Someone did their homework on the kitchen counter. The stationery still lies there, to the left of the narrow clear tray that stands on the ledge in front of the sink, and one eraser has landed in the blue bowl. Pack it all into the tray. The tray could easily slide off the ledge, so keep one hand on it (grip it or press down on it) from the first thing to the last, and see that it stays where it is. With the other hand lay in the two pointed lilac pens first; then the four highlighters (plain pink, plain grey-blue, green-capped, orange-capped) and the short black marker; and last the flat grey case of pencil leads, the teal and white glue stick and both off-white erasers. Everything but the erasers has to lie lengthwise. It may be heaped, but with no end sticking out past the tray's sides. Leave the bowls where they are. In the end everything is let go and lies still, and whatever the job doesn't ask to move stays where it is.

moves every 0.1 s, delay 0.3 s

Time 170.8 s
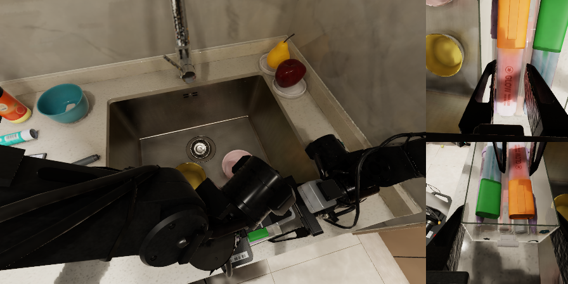C561 R520603264411535471469500595070 L506603263522596518532510406027

hold
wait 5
L500483499
L500467498
L486454504
L471447511501499497500
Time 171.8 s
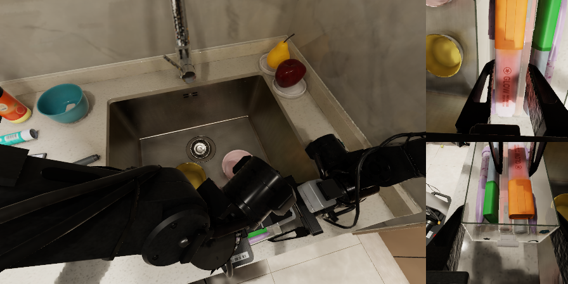C561 R520603264411535471469500595070 L506603262521596517532510406027

L449463522500497497500
L436479529499495496500
L426493531499494498500
L425497529499495498500
L426498530499494498500
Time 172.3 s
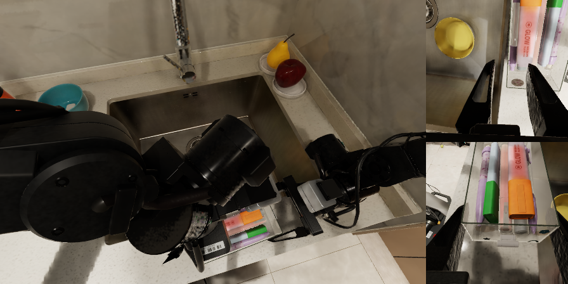C561 R520603264411535471469500595070 L493588267521597515531508405027

L426500530499493499500
L427501528499494500505
L427502528498494500505
L429502529499494500505
L429503529499494500500
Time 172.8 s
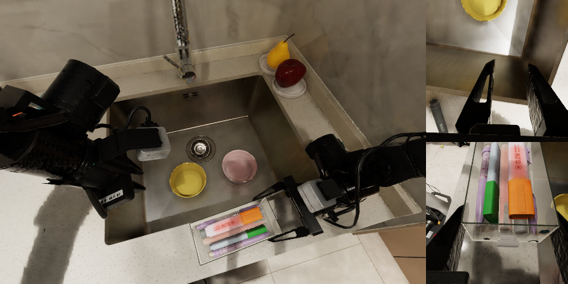C561 R520603264411535471469500595070 L459589281523596513536503407028

L439506523497495500500
L447507521497496500500
L462507515498498500500
L472507511
L487505505
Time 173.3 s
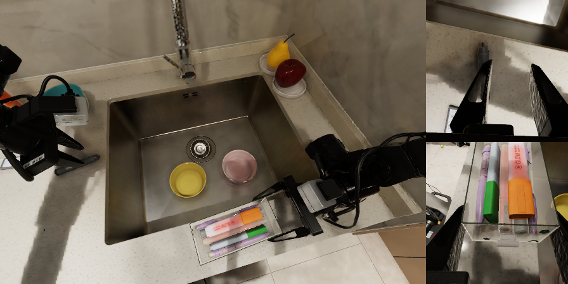C561 R520603264411535471469500595070 L427589293523596512542502409033

L496503503
hold
hold
hold
hold
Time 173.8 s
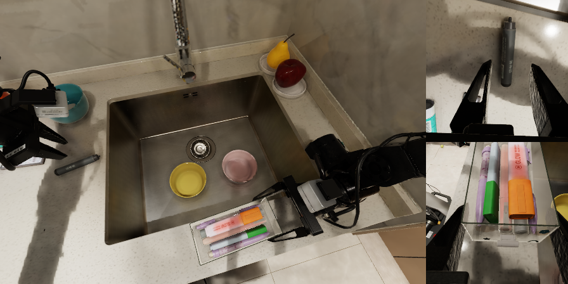C561 R520603264411535471469500595070 L418591297522597511544501410033

hold
hold
L497516498
L493532496
L493543493
L495544494
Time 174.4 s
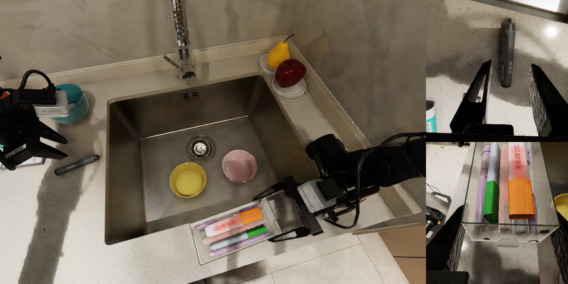C561 R520603264411535471469500595070 L418591298523597512543501410033

L498531496
L499519496
L500509498499499499494
L500503499500499500494
L500501499500500500487
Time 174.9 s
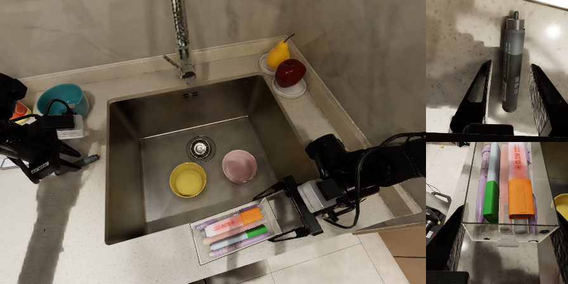C561 R520603264411535471469500595070 L416607296523597511543500410033

L500500499500500500487
L499500499500499500487
L499500500500499500490
L499501499500500500490
L499500499500500500494
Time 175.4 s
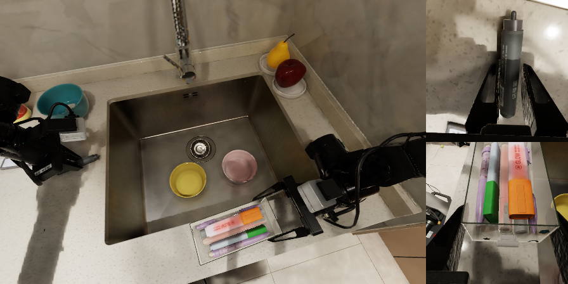C561 R520603264411535471469500595070 L416608296524597511543500410018

L500500500500500500494
L500487500500500500494
L500475500500500500504
L500466502
L500462505
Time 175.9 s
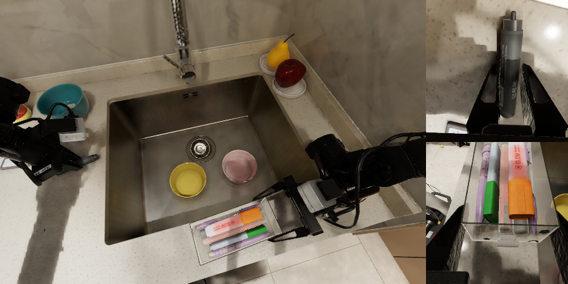C561 R520603264411535471469500595070 L416608296524597511543499410017

L500475504
L500488504
L500496502
hold
hold
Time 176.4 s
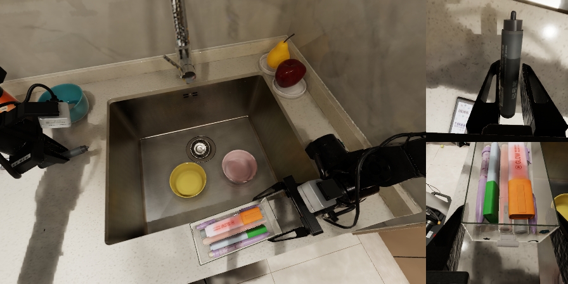C561 R520603264411535471469500595070 L416596296523597511544500410017

hold
hold
hold
hold
hold
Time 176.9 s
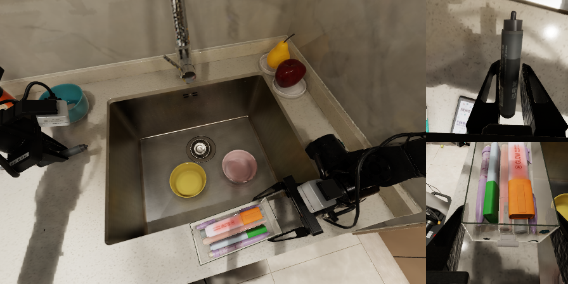C561 R520603264411535471469500595070 L416595296523596512544500410017

L513495494
L526489489499501500500
L546482482500503500500
L558477478501504500500
L566479474501505499500
L568482473502505499500
L569488472501505499500
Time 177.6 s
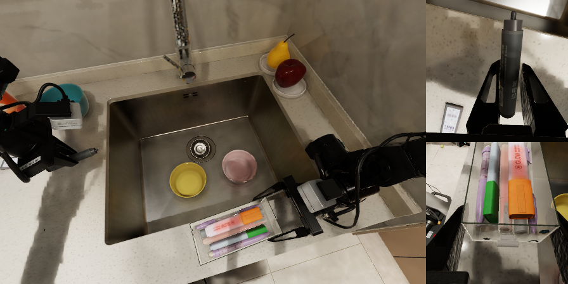C561 R520603264411535471469500595070 L427593292523597509544498410017

L569491472501505498500
L569495472501505498500
L569497471500505499500
L570498470499506499500
L570500470499506500500
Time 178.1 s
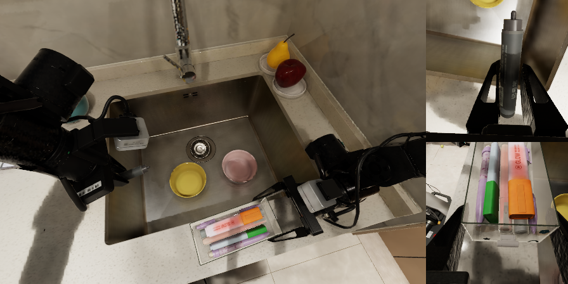C561 R520603264411535471469500595070 L458587279523597509540499408017

L571501471499506500500
L571502470499506500500
L562515473499505500500
L554526476499504501500
L531537484
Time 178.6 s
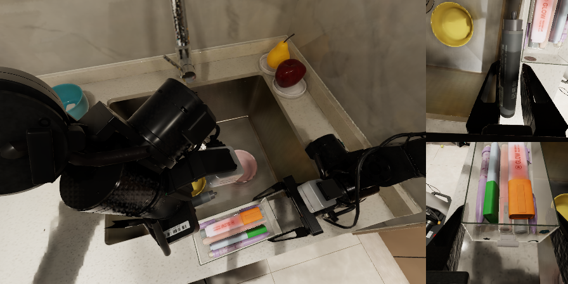C561 R520603264411535471469500595070 L490584267525596509536499407017

L514542492
L502537494
L498529497
L499515498
L499507498
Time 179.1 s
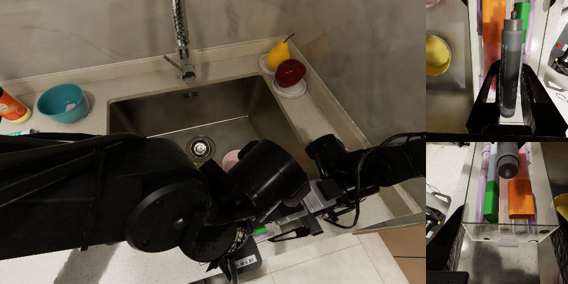C561 R520603264411535471469500595070 L507596259526596507532498405017

L500502499500500500514
L500501499500500500506
hold
hold
hold
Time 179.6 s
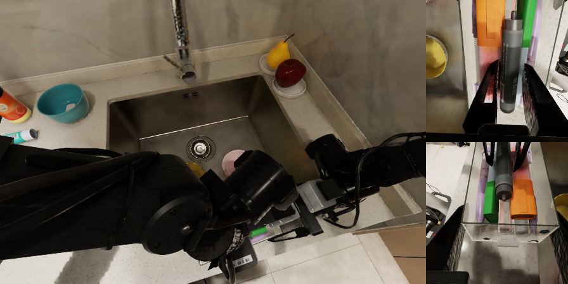C561 R520603264411535471469500595070 L507601259525596507532498405023

hold
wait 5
L499484500
L499467500
L479457509501501499500
L462452519502501498500
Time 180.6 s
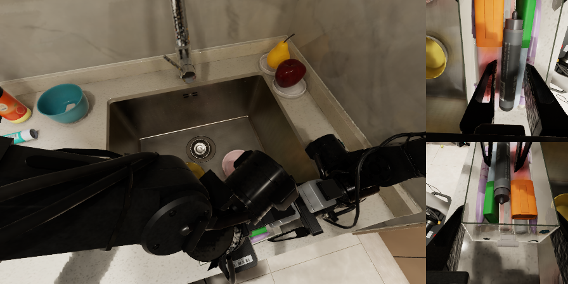C561 R520603264411535471469500595070 L507601259525597506532498405023

L439467527502500499500
L430482529502500499500
L423493529502499501506
L423496527502499501506
L424496527502499501508
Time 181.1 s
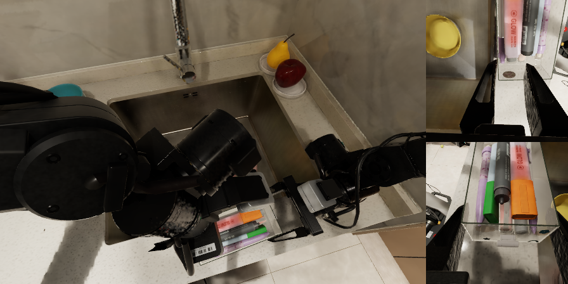C561 R520603264411535471469500595070 L491588263523597504526498404023

L424497527502499502505
L423498527502499502506
L424500526502499502500
L424500527502499503506
L424501527502500503505
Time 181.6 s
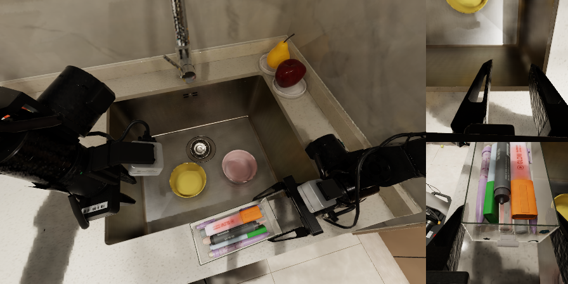C561 R520603264411535471469500595070 L456589275521598503521499402033

L424503527501500503507
L424506526500499503505
L425507525500499503506
L426508525500500503500
L434509522
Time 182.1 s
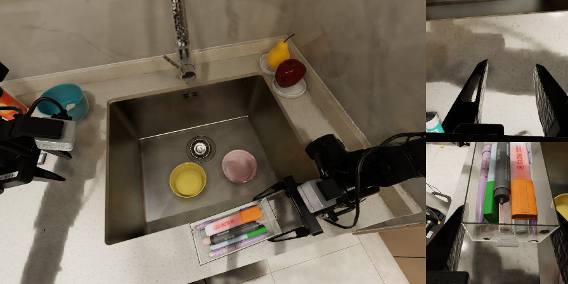C561 R520603264411535471469500595070 L421589287518598506516503401042

L442510519500499502500
L458510513
L469508510
L483506506
L492505504
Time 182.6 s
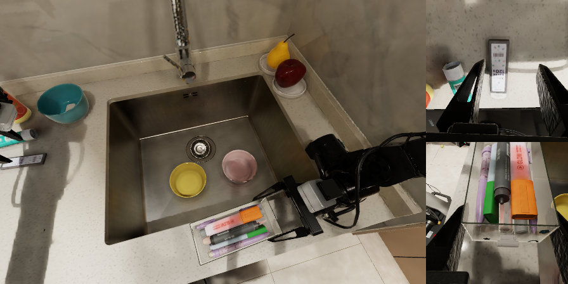C561 R520603264411535471469500595070 L391590297514599506514504401046

L498503501
hold
L500498502
L500498501
L500498501
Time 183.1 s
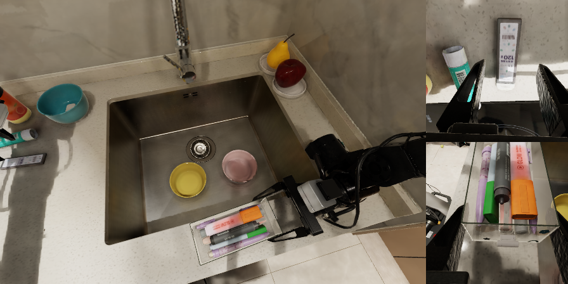C561 R520603264411535471469500595070 L385593299514599505515503401046

hold
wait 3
L494509499499500500500
L487519498498500499500
L484530497497499499500
L484538497496498499500
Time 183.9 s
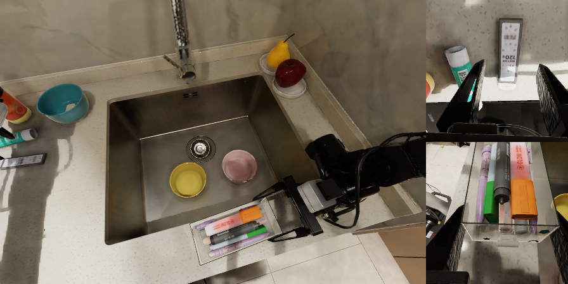C561 R520603264411535471469500595070 L385592299514599506515504401046

L491535497497498499500
L496531497
L500519497
L501509498
L501503499
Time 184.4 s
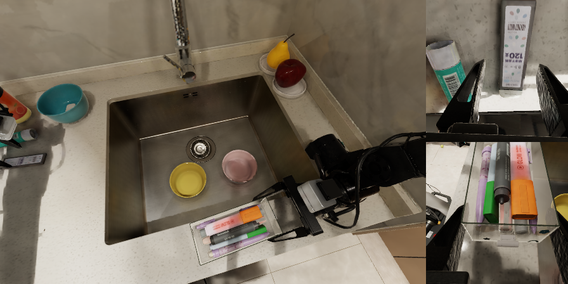C561 R520603264411535471469500595070 L379605299515599504516502401046

L501502500
L501502500499500500494
L501502500499500500494
L501501500500500500487
L501502499500500500487
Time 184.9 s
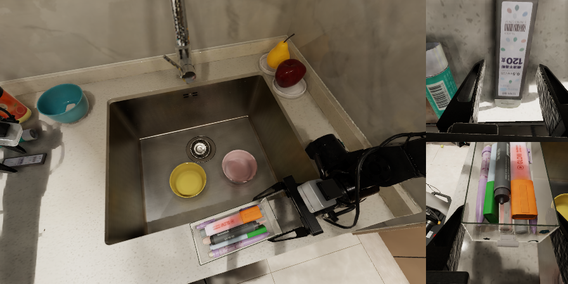C561 R520603264411535471469500595070 L378608298515599503516501401046

L501500499500500500487
L500500500500500500487
L500500500500500500487
L500500500500500500487
L500500500500500500494
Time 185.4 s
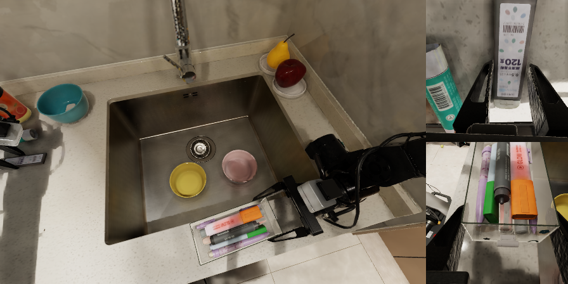C561 R520603264411535471469500595070 L379608298515599503516501401030

L500500500500500500494
L500487500501500500494
L500474500502500501504
L500467500
L499463501504501502500
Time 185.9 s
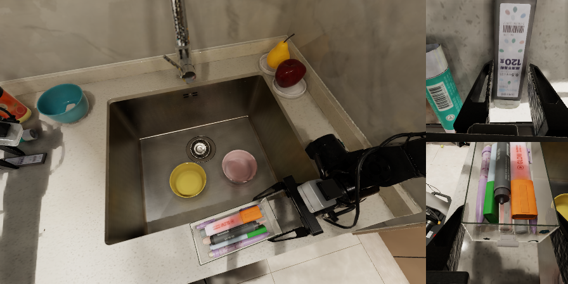C561 R520603264411535471469500595070 L379608298516599503516500401029

L498476501503501501500
L498489501
L499497501
hold
hold
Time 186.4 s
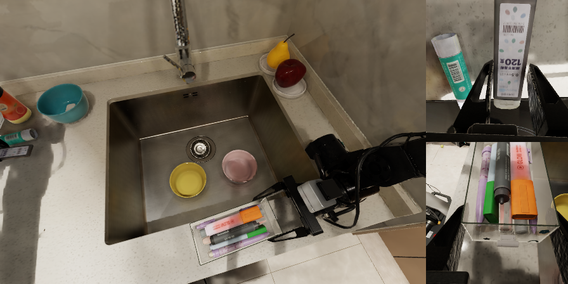C561 R520603264411535471469500595070 L380596298514599505516503401029

hold
hold
hold
hold
hold
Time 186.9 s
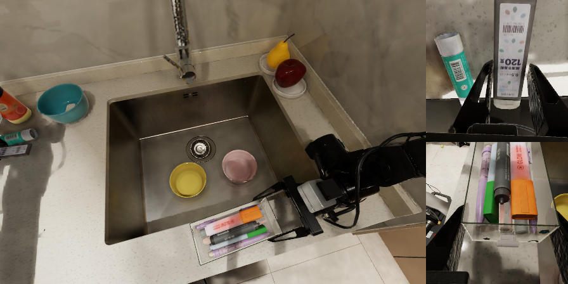C561 R520603264411535471469500595070 L379596298514599506516503401030

L514495496500499500500
L528491491
L550481484499499500500
L564472482500499501500
L572472480501500500500
L574475479501500500500
L574481478
L573485478501500499500
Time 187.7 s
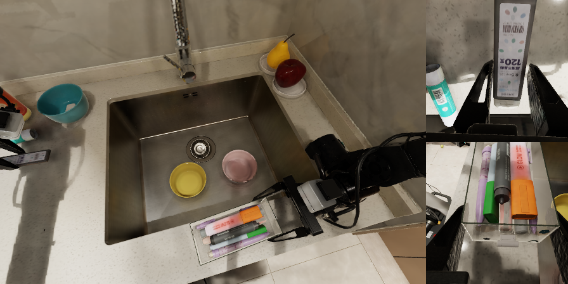C561 R520603264411535471469500595070 L397593292515599502521499402030

L573489477
L573492477501501499500
L573494476500501499500
L573495476500501498500
L573496476499501498500
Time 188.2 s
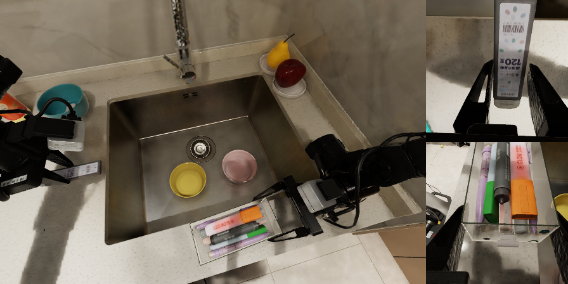C561 R520603264411535471469500595070 L431588282514599502526498403030

L573497476499501498500
L573498476498501498500
L574500476498501499500
L574501476498501500500
L574503475498501500500
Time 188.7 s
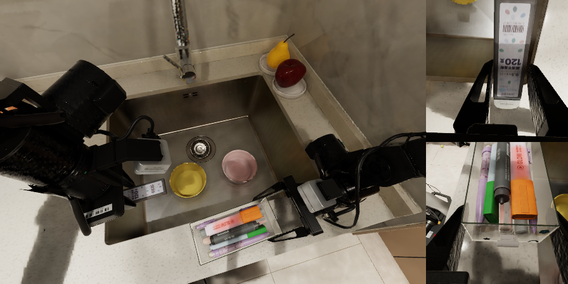C561 R520603264411535471469500595070 L464585271516599502530497405030

L570508475498501500500
L567513476498501500500
L548526481
L531536486
L511535491
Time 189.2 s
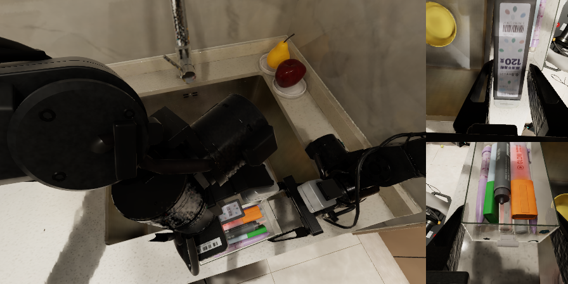C561 R520603264411535471469500595070 L497584261518598500533494406030

L502529495
L499516498
L499506500
L500501500500500500514
L500501500500500500505
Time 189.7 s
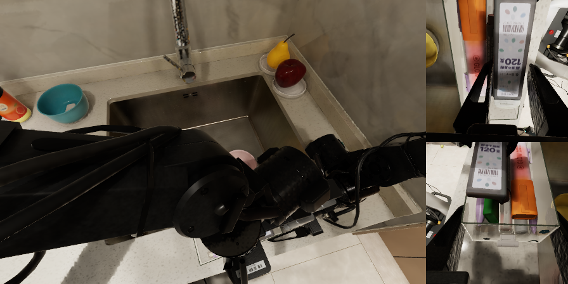C561 R520603264411535471469500595070 L508597256518598498532493405030

hold
hold
hold
hold
hold
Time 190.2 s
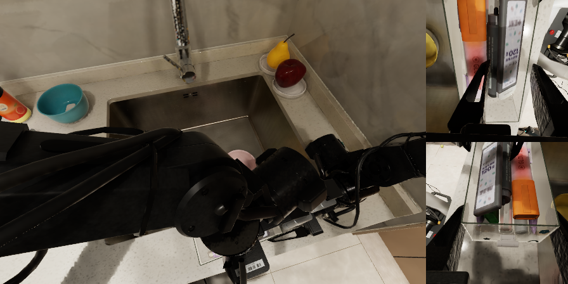C561 R520603264411535471469500595070 L508597256518598498532493406035

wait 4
L496484502
L493469503
L472465514503500500500
L453467524506499499500
L433480529507498501500
L428488532507497501500
L426493530507497501500
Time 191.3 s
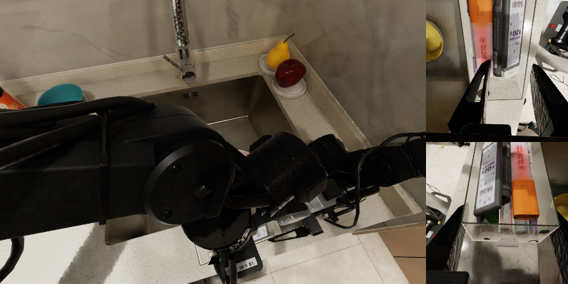C561 R520603264411535471469500595070 L502590258516599498530493405035

L427494529507496500500
L426495529507496500500
L426496529507496501500
L426497529508496502504
L427497528508496502500
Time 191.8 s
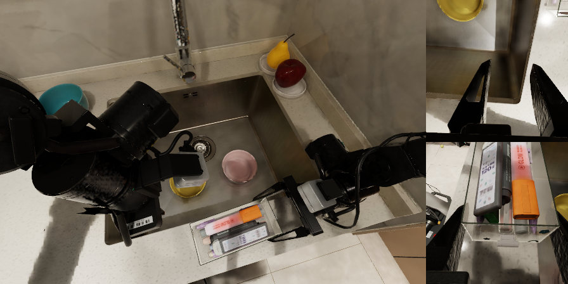C561 R520603264411535471469500595070 L469588271513599507528503404035

L427498527507496502505
L426499528506497503500
L426501528506497503500
L426501529507496503500
L426504528506496503500
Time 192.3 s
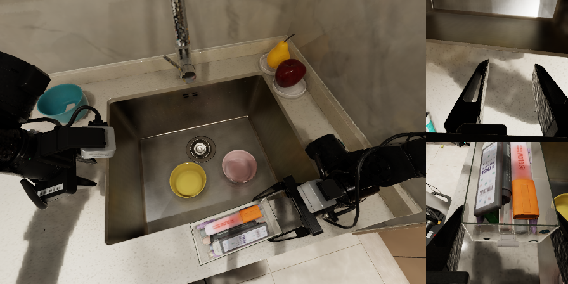C561 R520603264411535471469500595070 L435588284512598518529514405039

L426505528505497503500
L427506528504498503500
L428508526504498503500
L437509523503497502500
L445509518502497501500
